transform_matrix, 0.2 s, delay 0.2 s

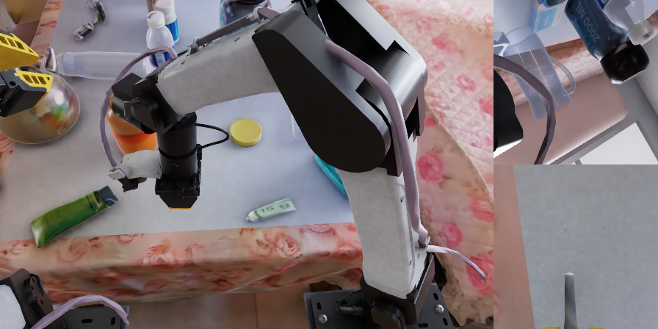R 218 60 63, -11 6 -99, 99 -4 -11, 10. L 268 215 308, 69 -52 -51, 73 48 49, 25. Camera -91 -1 608, 57 -9 -82, -8 -100 6
right matrix: 0.043 0.993 -0.109 0.218 0.998 -0.037 0.060 0.060 0.056 -0.111 -0.992 0.063; gripper: 0.010
left matrix: 0.009 0.727 0.686 0.268 0.708 0.480 -0.518 0.215 -0.706 0.491 -0.511 0.308; gripper: 0.025

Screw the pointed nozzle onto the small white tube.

right matrix: -0.257 0.932 -0.255 0.256 0.827 0.348 0.442 0.007 0.501 -0.097 -0.860 0.137; gripper: 0.003
left matrix: 0.287 0.839 0.463 0.233 0.667 0.171 -0.725 0.120 -0.687 0.517 -0.511 0.225
